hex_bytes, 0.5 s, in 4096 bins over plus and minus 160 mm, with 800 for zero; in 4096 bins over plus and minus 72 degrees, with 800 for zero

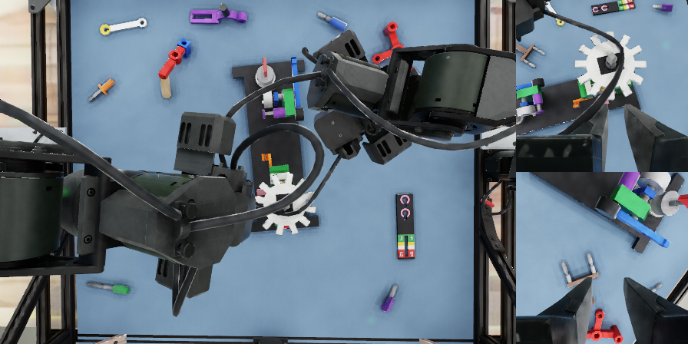R 122 539 107, -18 96 20, -56 -27 79, 24. L -43 412 -46, 50 86 -9, -17 -1 -99, 13. Camera 697, -3 100 -2, 100 3 0

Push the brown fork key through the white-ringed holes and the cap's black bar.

4857FBAFF93F884720B19800800800800800800DA4
